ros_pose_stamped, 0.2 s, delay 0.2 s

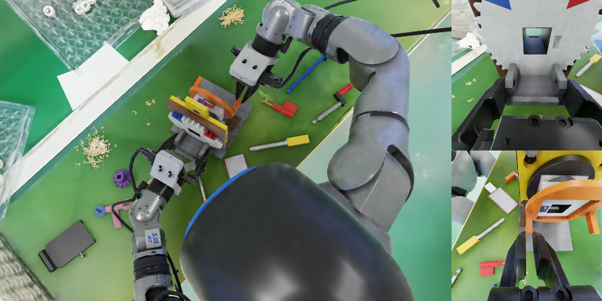R 238 -171 109, -18 67 -72, 96 27 1, 8. L 246 -38 59, 26 -93 -27, -96 -27 -1, 65. Camera 91 14 765, 14 -13 -98, -69 -72 0
right_pose: {position: {x: 0.2377, y: -0.1715, z: 0.1085}, orientation: {x: -0.560, y: -0.739, z: -0.229, w: 0.296}}
right_gripper: {position: 0.0083}
left_pose: {position: {x: 0.2458, y: -0.0378, z: 0.0590}, orientation: {x: 0.633, y: -0.483, z: 0.485, w: 0.362}}
left_gripper: {position: 0.0648}

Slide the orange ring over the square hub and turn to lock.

right_pose: {position: {x: 0.2348, y: -0.1660, z: 0.1072}, orientation: {x: -0.560, y: -0.738, z: -0.229, w: 0.299}}
right_gripper: {position: 0.0000}
left_pose: {position: {x: 0.2457, y: -0.0378, z: 0.0591}, orientation: {x: 0.633, y: -0.482, z: 0.485, w: 0.362}}
left_gripper: {position: 0.0243}
